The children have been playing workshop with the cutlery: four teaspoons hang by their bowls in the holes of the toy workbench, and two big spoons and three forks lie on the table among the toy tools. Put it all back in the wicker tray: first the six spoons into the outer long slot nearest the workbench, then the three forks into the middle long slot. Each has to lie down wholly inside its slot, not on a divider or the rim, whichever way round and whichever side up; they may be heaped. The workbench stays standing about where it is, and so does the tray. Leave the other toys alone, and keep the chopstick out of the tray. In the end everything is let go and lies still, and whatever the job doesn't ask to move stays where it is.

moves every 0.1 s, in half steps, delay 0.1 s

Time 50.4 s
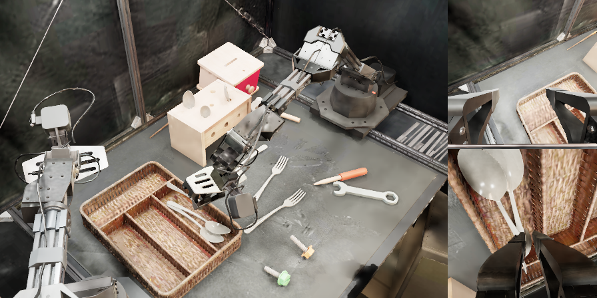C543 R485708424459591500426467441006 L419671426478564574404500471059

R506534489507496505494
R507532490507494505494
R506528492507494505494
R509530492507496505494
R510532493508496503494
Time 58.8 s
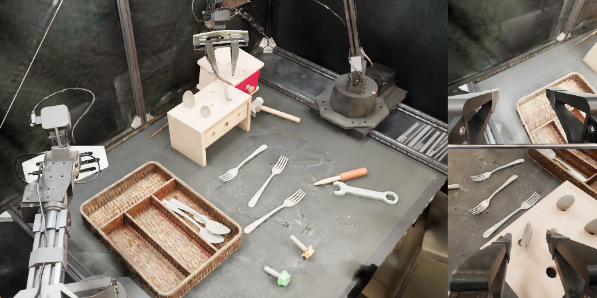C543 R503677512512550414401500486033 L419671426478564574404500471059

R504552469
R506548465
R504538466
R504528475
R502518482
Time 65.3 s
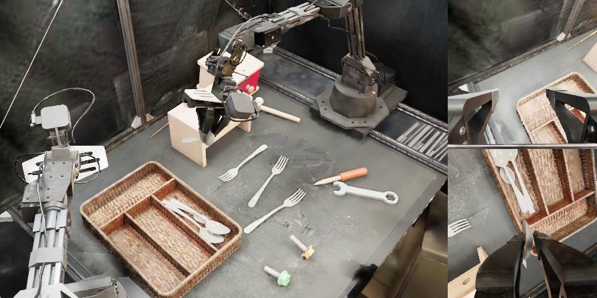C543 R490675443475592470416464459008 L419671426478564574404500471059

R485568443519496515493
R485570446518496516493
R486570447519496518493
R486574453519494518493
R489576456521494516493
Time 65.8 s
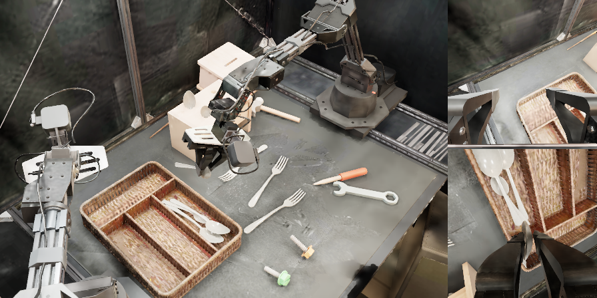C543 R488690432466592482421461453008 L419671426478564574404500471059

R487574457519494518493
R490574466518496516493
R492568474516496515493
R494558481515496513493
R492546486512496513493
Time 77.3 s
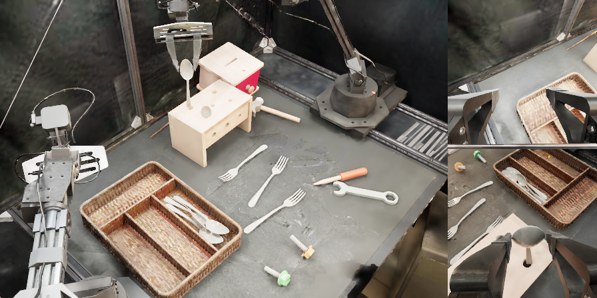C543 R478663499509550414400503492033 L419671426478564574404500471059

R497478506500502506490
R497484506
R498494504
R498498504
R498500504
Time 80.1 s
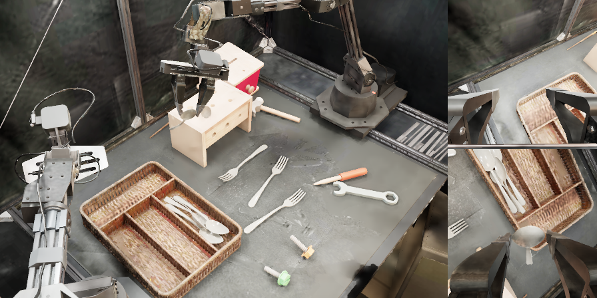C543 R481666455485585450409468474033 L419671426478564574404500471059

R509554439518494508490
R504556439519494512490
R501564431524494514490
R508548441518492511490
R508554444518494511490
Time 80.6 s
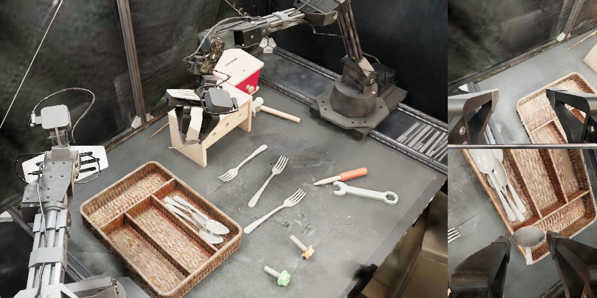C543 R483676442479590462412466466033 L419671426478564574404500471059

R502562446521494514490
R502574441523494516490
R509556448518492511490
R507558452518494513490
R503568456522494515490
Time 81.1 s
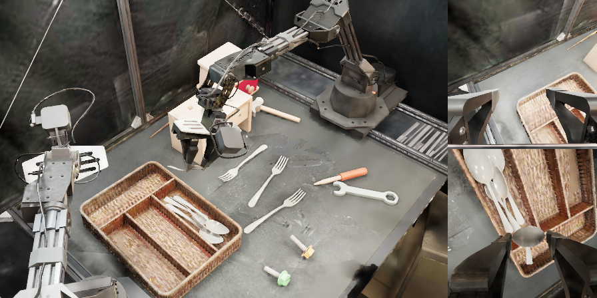C543 R484685432472592473417463459033 L419671426478564574404500471059

R502582452525494518490
R507562461519492512490
R508562468517492512490
R502562476518494513490
R501570480519494512490
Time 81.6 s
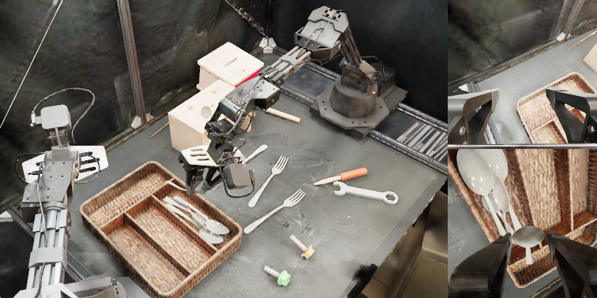C543 R484697426464592484422460452033 L419671426478564574404500471059

R506568480518494511490
R506548480512494508490
R505538485510496507490
R505536490508496506490
R505534490508496506490
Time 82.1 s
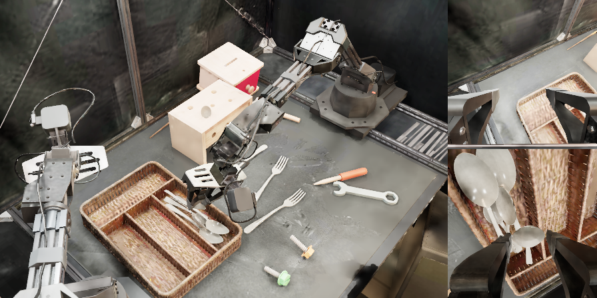C543 R484706424458590491425460447033 L419671426478564574404500471059

R507536493510496505490
R510538493508496503490
R509536495508496503490
R512538495510494502490
R510536496510496502490
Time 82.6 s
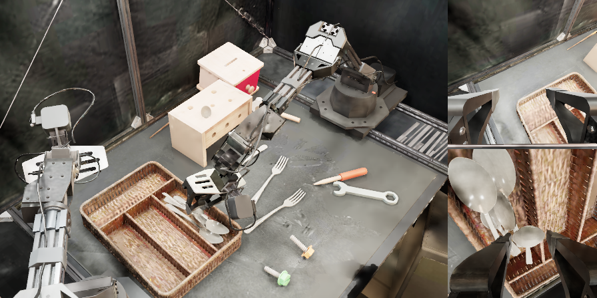C543 R483709423455589493427459446033 L419671426478564574404500471059

R513530496508496500490
R510522496506496500490
R510520496506496500490
R510522496506496500490
R510520496506496500490
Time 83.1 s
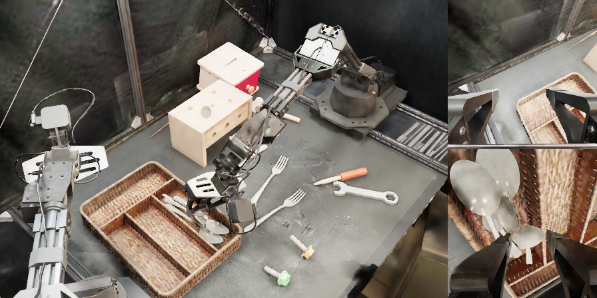C543 R484711423455589494428459444033 L419671426478564574404500471059

R510516496
R507512499
R503506500
hold
hold
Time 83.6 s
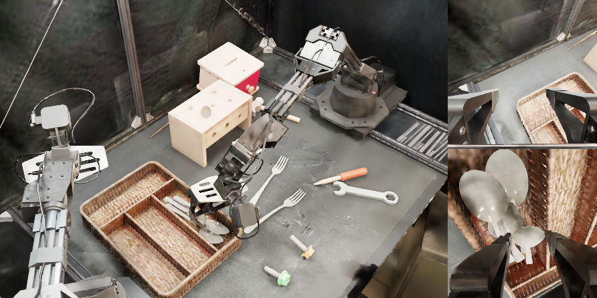C543 R485713422455589496428461442033 L419671426478564574404500471059

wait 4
R500498500499500501514
R500498500499500501509
R500498500500500500507
hold
R500496500
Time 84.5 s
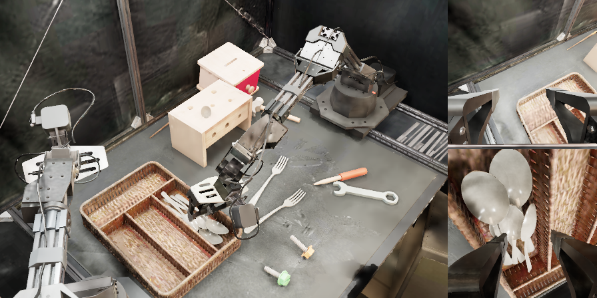C543 R485714423455589496428461442042 L419671426478564574404500471059

R497496497
R499470501490502495500
R498448504482504489500
R496420525471506483500
R491412552465510477500
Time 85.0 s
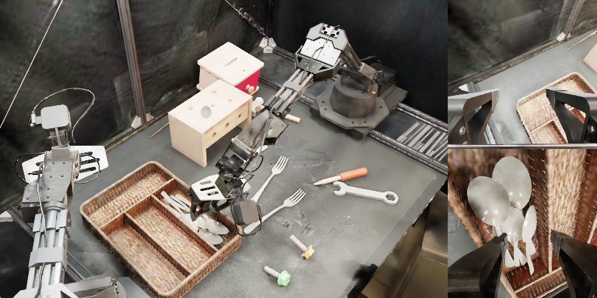C543 R487711422459591491426461445042 L419671426478564574404500471059

R490414583463512475500
R495420600461512473500
R498434598465512477507
R501448589471510481507
R506460579475508482505
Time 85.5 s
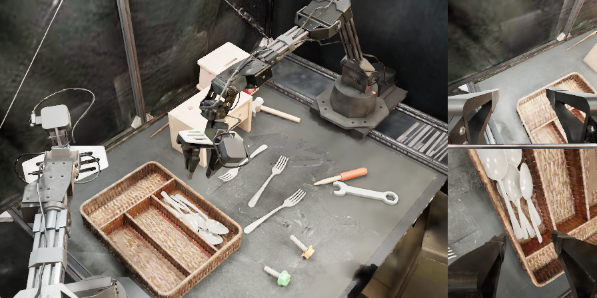C543 R486694438475592469416463460046 L419671426478564574404500471059

R506472554482506487500
R505474558482506487500
R506476568482506484500
R505470582479506484500
R500478565483508488500
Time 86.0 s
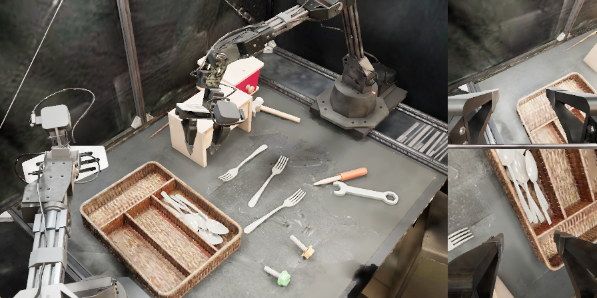C543 R487687451483589457411467467049 L419671426478564574404500471059

R502482564483506488500
R509484565482504484500
R507478581479506481500
R502482567484506485500
R503486565482506487500
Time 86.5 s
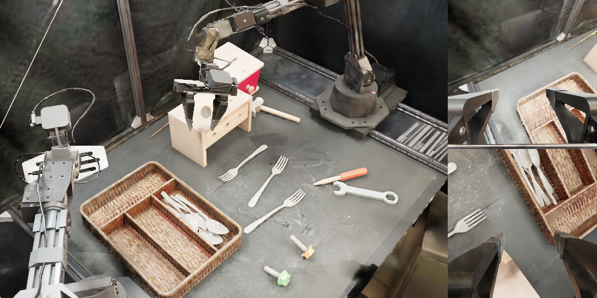C543 R487682466489584447407472474049 L419671426478564574404500471059

R509486565479506484500
R508484580477506481500
R503488565482508487500
R505490561479506484500
R509490554478504482500
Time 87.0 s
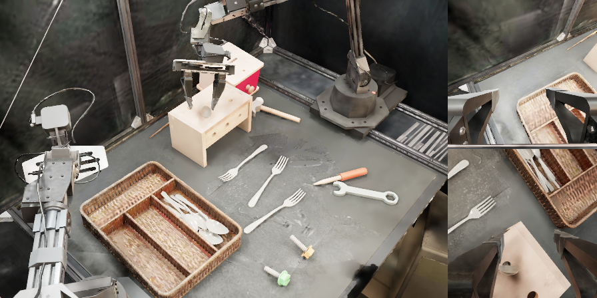C543 R488678480495577436404478482049 L419671426478564574404500471059

R509494557477504481500
R502502550482506487500
R503508538482504484500
R505512531481504482500
R505514528482504484500
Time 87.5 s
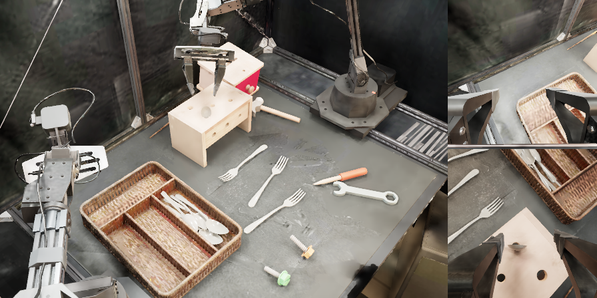C543 R489675489500568427402485487049 L419671426478564574404500471059

R499512528485504487500
R502512523485504487500
R502510517488502490500
R502514514482504487500
R502522514478504482500
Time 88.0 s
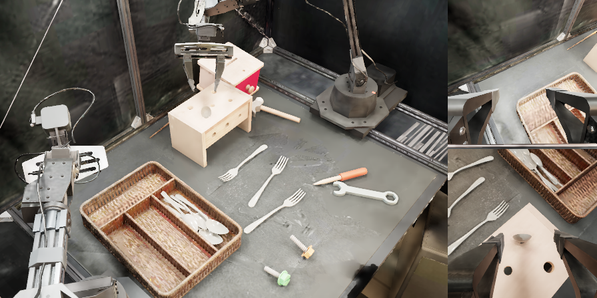C543 R489675493502561421401491490049 L419671426478564574404500471059

R502524514474506478500
R502520511481504485500
R501516507489502491500
R501512504495502494500
R503510503495500494500
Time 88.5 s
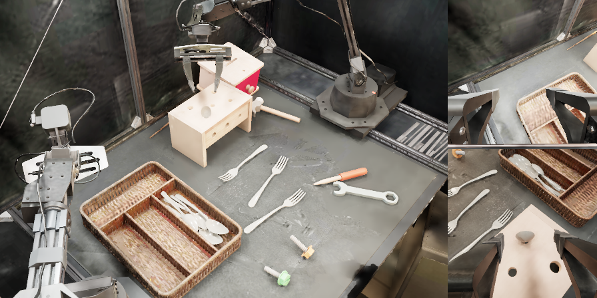C543 R489677495505552415400498493049 L419671426478564574404500471059

R503512503496500496500
R501512504
R501508504
R501506504
R500504503
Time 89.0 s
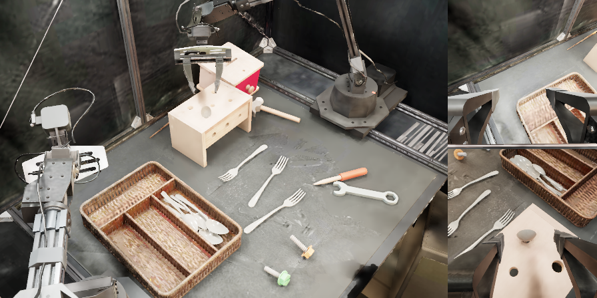C543 R489678495506551414400500493049 L419671426478564574404500471059

hold
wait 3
R500520489
R501542477
R503550468
R504550461
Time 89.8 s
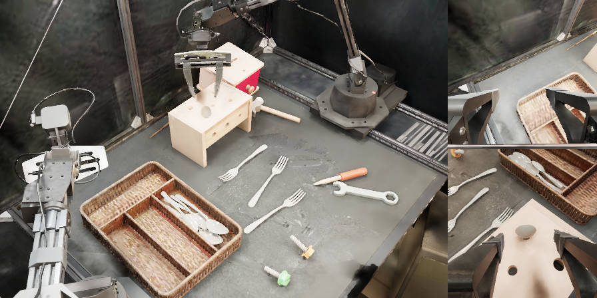C543 R489682494505550414400500494049 L419671426478564574404500471059

R504538466
R504530475
R503518483
R503510486
R502504487
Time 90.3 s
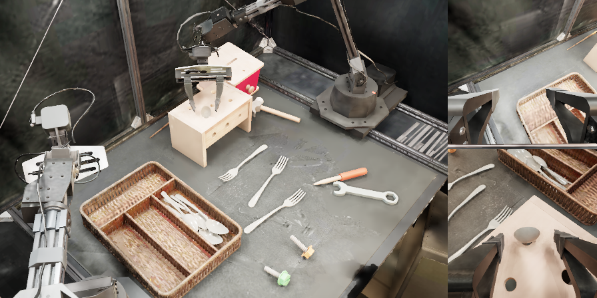C543 R489689490505550414400500494049 L419671426478564574404500471059

R502502487
R505502490
R503500492
R505500490500498500460
R503498492500498500460
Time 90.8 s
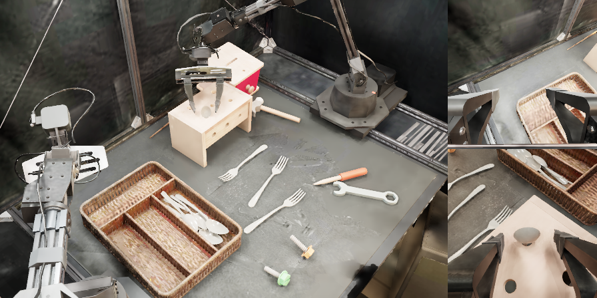C543 R490690490505550414400500494042 L419671426478564574404500471059

R502498493500498500464
R502498493500500500473
R502498493500500500473
R502500496500500500473
R502490496
R502480496
R500462497
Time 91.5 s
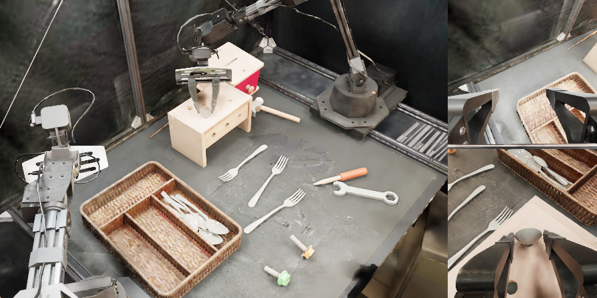C543 R490690489505550413400500494027 L419671426478564574404500471059

R497442500
R494426503
R493420504
R493420507
R491420508
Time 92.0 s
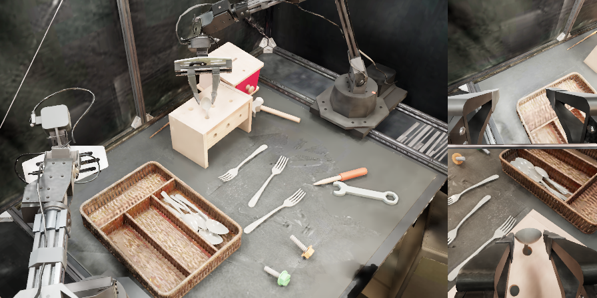C543 R490680488507550413400502494027 L419671426478564574404500471059

R491418508
R490418510
R493414510
R494410508501500507490
R494432511501502507490
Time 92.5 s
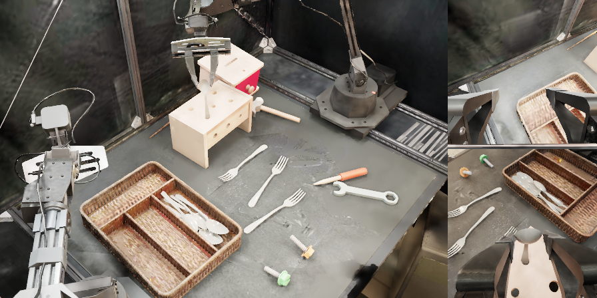C543 R489666488507550413400503493027 L419671426478564574404500471059

R495460510500502506490
R494478508
R494480508
R494480508
R494482508
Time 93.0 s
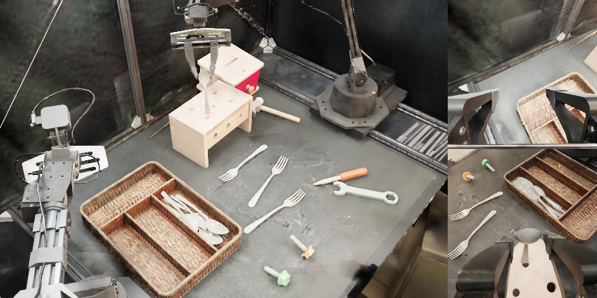C543 R489662488507550414400502492027 L419671426478564574404500471059

R495486510
R495490507
R497494506
R497498506
R498500504
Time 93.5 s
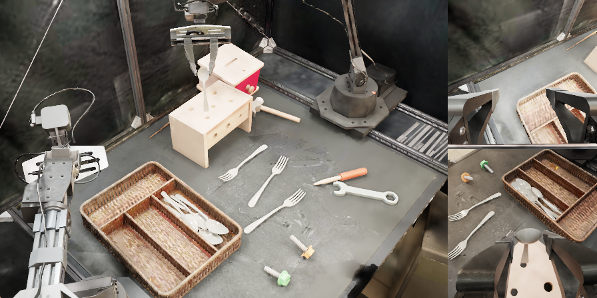C543 R489660489506550414400500493027 L419671426478564574404500471059

hold
hold
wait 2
R499486493512496508490
R499470487525492515490
R500468467533490521490
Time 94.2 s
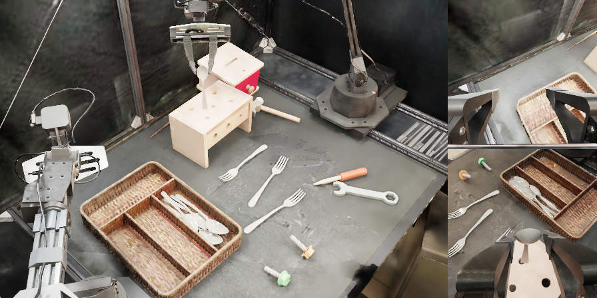C543 R488658490504553415400498494027 L419671426478564574404500471059

R505478446536486524490
R503498427536486524490
R502510417536486524490
R499512441525490518490
R501520442522492515490
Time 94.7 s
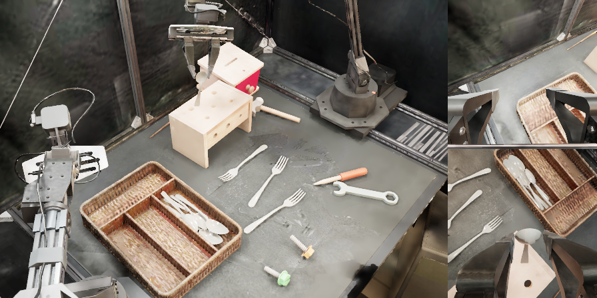C543 R488656478501573431403485483027 L419671426478564574404500471059

R495526442523494516490
R495528433523492516490
R500536424522490515490
R499550425524492514490
R494556423526492514490
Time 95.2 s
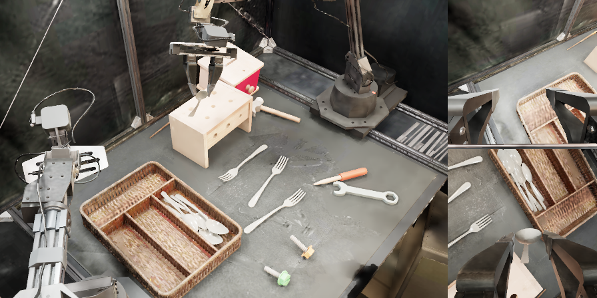C543 R488660465494582444406476475027 L419671426478564574404500471059

R496560422526492514490
R497560423524492514490
R494562426524492514490
R494566429524492514490
R495568430524492514490
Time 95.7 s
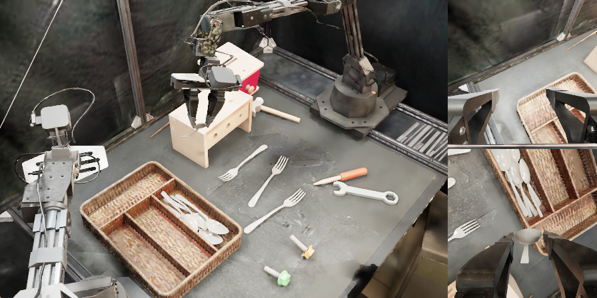C543 R488671451487590458410472467027 L419671426478564574404500471059

R498566431522492515490
R498568433522492515490
R498570433523492516490
R498572436525492515490
R498574439525490515490
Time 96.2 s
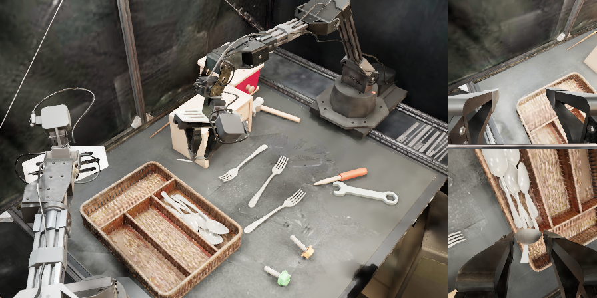C543 R487684437479594472415469458027 L419671426478564574404500471059

R499576443525490515490
R498576448525490518490
R499574455525490518490
R500568462523492516490
R498560472519492515490
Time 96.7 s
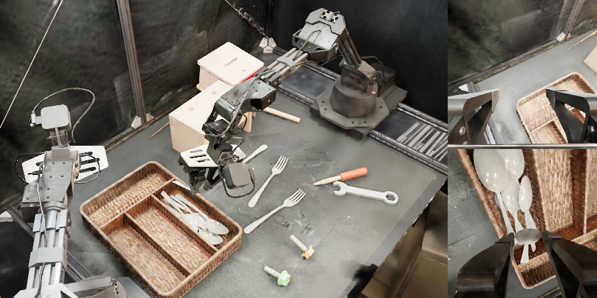C543 R487700428470595487421468448027 L419671426478564574404500471059

R499548476515492513490
R499534482511494509490
R501528486510494507490
R500526489510496507490
R503526489510496507490
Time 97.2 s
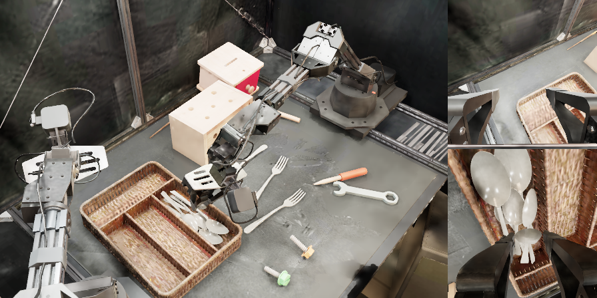C543 R486708425465594495424468443027 L419671426478564574404500471059

R505522487507496507490
R505522487507494507490
R503522489508494506490
R506526492510494505490
R506520495507496505490
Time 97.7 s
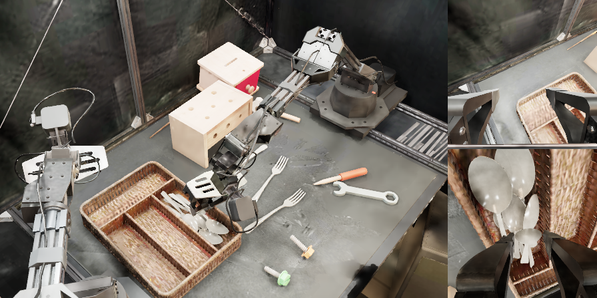C543 R486712424462592498426468441027 L419671426478564574404500471059

R506510492504496504490
R506506492
R506510495
R507508493
R507510493
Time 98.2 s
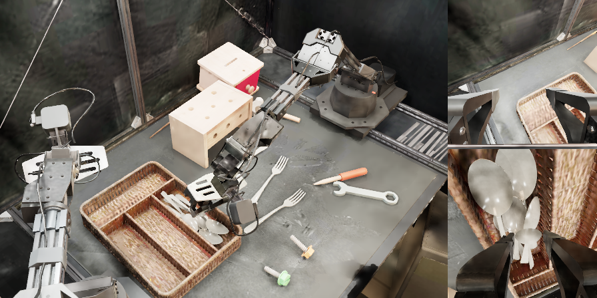C543 R485713424460592499427468440027 L419671426478564574404500471059

R507506493
R504508499
hold
R500504503
hold
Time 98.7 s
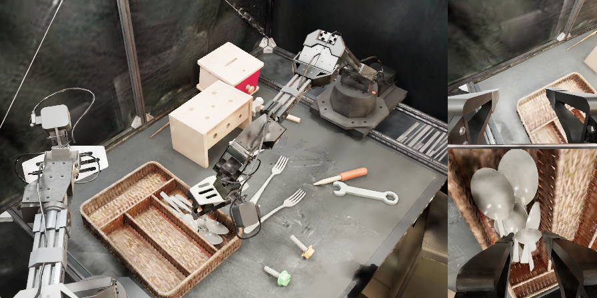C543 R486713423460591499428468439027 L419671426478564574404500471059

hold
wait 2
R499498501500500500514
R499498501500500500509
R499498501500500500507
hold
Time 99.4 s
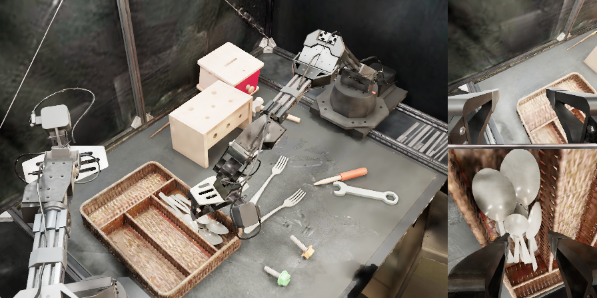C543 R486714423460592499428468439036 L419671426478564574404500471059

hold
hold
R508478503 L525508507494506503500
R517454506 L550518513489512502500
R535440508497510497500 L574526521484520504500
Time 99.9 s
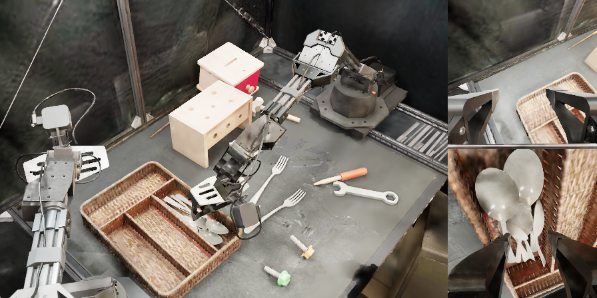C543 R487714424461592501427469438036 L420672426478565573404500472059

R552430506493518493500 L577526524483522505500
R561438504492520491500 L570522525484520506500
R569444507492520491500 L570520525486518505500
R575450510493520493500 L571520524487516504500
R577450513493522493500 L575522525487518504500
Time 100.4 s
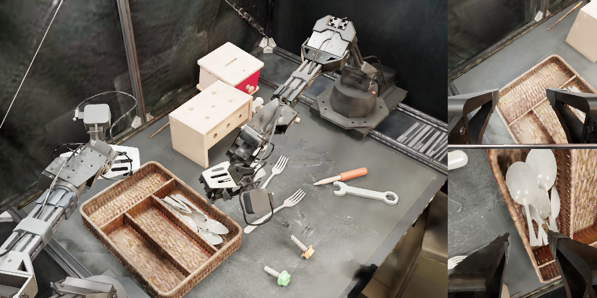C543 R498704427467594504417473450036 L436679430487574566401495486059

R555460506495514494500 L552512517491512503500
R558464506495512494523 L552512517491510503476
R563464512495516494523 L561514522491512503476
R576458514495516494514 L577520524489516502486
R558466506496510496500 L555512518493512501500
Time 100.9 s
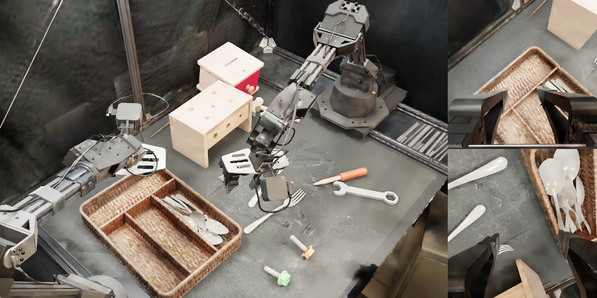C543 R511698431473596506410477463058 L450684435492580560400492497037

R558468509496510496500 L553512519493510501500
R565472514495514494500 L561512522492510500500
R577462516493516493500 L578518523490514501500
R559472508496510496500 L556510516493510501500
R558474509496510496500 L556510516493510498500
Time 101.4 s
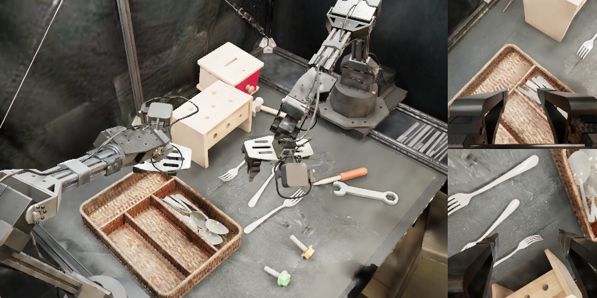C543 R524692433478597506406480474059 L463689439496584554401491507036

R565474514496512493500 L563512521492512500500
R576468517496514493500 L578516523490516501500
R558476509496510496500 L559506516494512500500
R559478511496510496500 L559506516493510498500
R565476514496512493500 L564510519492512500500
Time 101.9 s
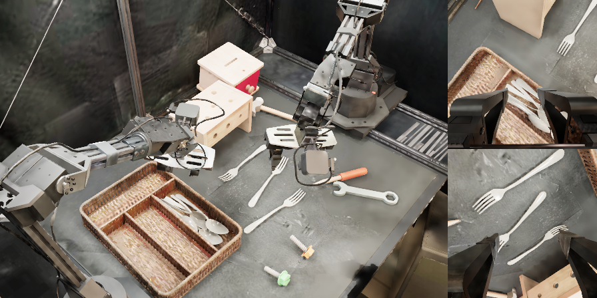C543 R537688437482598506403483483059 L475694443499588547402491516036

R579472517496514493500 L578516523490516501500
R558480509497510494500 L557506515494510500500
R559482511497510494500 L557504515493510498500
R565480514496514493500 L566508518492512500500
R579474517496516493500 L580512521490516498500
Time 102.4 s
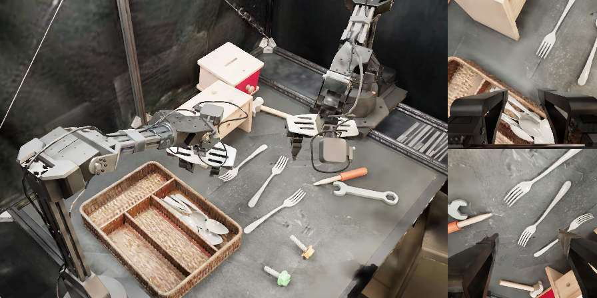C543 R550683440487599505401488494059 L488699447502592539403491525036

R556480511497508494500 L560504512493512498500
R558484512499510493500 L559502513493512498500
R563482515497516491500 L567504519492512500500
R577476518496518490500 L581510520490516498500
R559482511497510494500 L560500512493512498500
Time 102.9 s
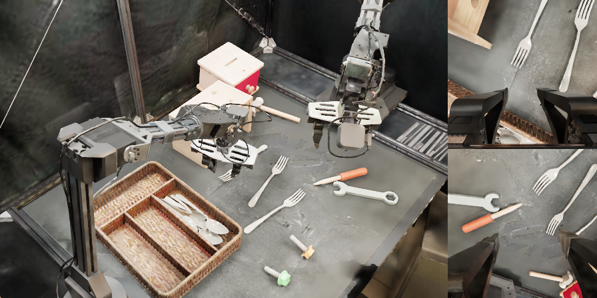C543 R563678443493600504401493507059 L501705451504595531406492534036

R556484511499512493500 L559498513493512498500
R562482514497518491500 L569500518490514498500
R569478515496520490500 L577504518490516498500
R555484512497512491500 L562494514494512497500
R530494505500504494500 L553488510494512497500
